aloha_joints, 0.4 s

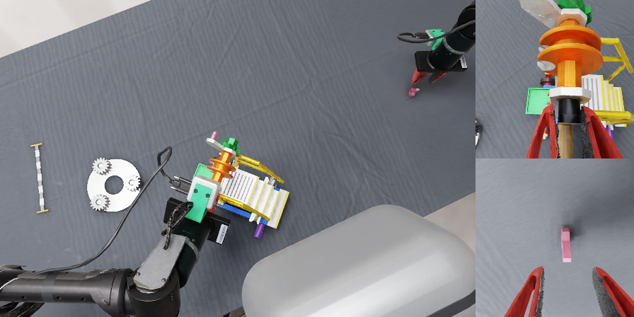R joints 25 110 -92 -2 -79 44, 374 -539 82, -10 4 -99, -44 -90 1, 38. L joints -41 138 -21 46 77 -76, 317 77 265, 48 -52 -71, -73 -68 0, 16. Camera 217 68 923, 21 -10 -97, -44 -90 0
[-0.707, 2.400, -0.360, 0.800, 1.345, -1.323, 0.18, 0.438, 1.915, -1.613, -0.029, -1.375, 0.771, 0.43]

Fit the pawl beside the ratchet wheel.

[-0.707, 2.400, -0.360, 0.800, 1.345, -1.323, 0.00, 0.371, 1.813, -1.393, -0.297, -1.257, 0.984, 0.44]
